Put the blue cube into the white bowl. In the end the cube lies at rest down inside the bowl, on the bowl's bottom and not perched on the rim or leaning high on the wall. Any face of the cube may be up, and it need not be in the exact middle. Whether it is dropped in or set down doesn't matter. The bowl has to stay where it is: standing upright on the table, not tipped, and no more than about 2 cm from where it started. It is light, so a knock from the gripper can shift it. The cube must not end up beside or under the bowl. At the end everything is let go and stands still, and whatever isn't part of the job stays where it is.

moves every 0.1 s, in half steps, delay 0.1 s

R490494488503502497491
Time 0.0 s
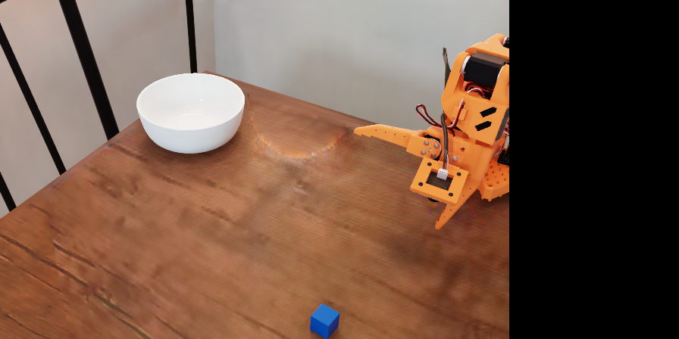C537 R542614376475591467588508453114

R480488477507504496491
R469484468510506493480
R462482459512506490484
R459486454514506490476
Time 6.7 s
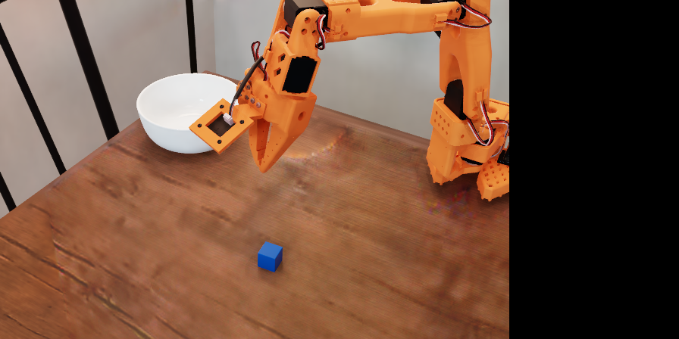C537 R499599383476597494565512425001

R512496465506476486526
R515500454507470483518
R517516453507468483530
R516528455508470485521
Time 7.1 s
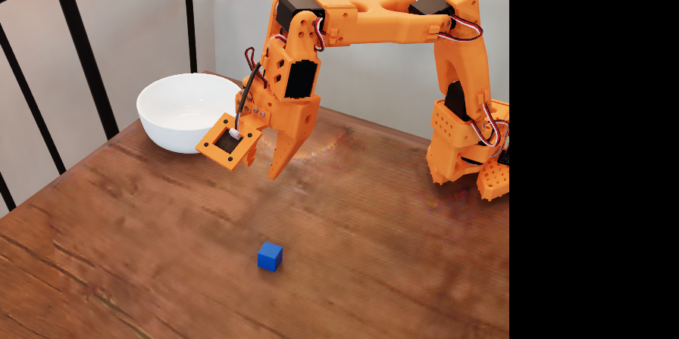C537 R501598377486599496577508436028

R512522471507480488513
R507524483504486493500
R504530486505486494500
R506532486504484493500
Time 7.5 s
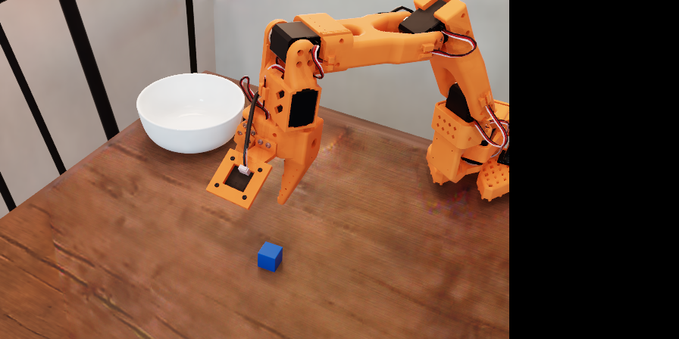C537 R503603372493600498584504446045

R507528489504488493500
R507524489505490494500
R508522491503490495500
R508520491503490495500
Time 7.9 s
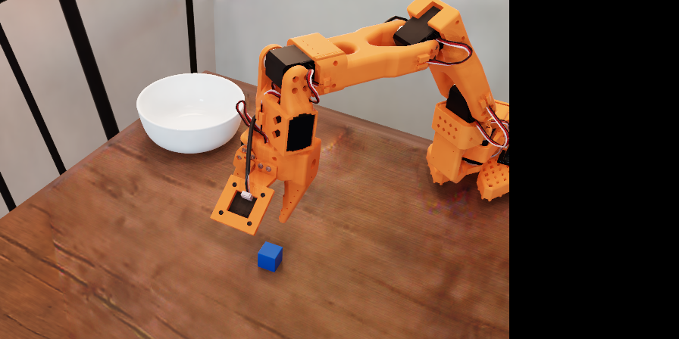C537 R503607371497600500587503451045

R506518492503490495500
R505520490503490495500
R506516492503492495500
R504508493501494498500
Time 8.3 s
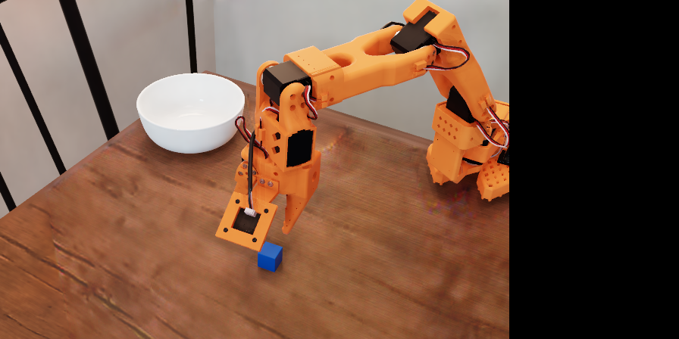C537 R504610370500600501589501454045

R502504493
R505506494
R505504494
R502502493
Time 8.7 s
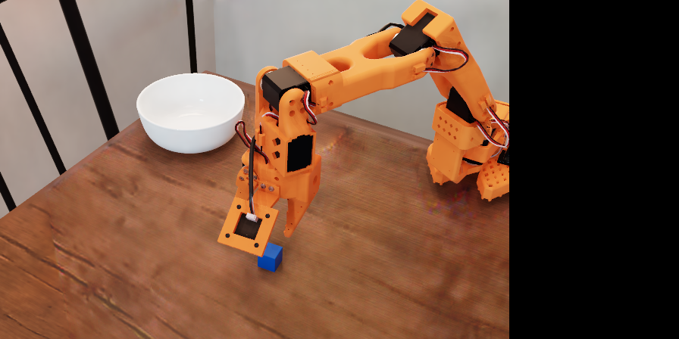C537 R504611370501600502589500455045

hold
hold
hold
hold
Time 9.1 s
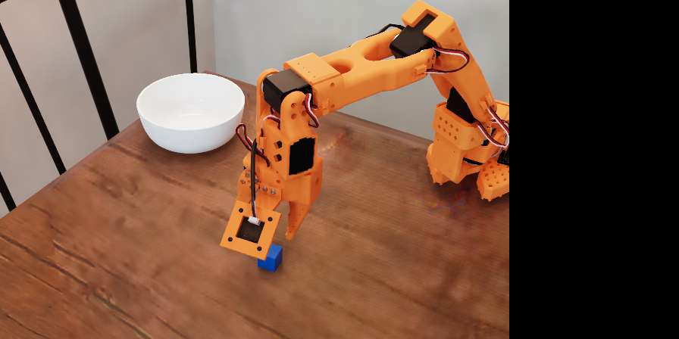C537 R504611370501600502590500456045

R500530500
R500560500
R507560502
R507528502501502498460
R504508501500502500460
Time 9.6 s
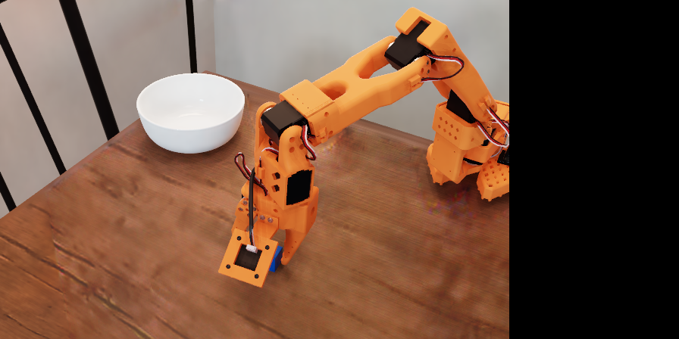C537 R503620369499600501590501456039

R502502501502502499467
R502502501501500498483
R502502501501500498483
R504502501501502498483
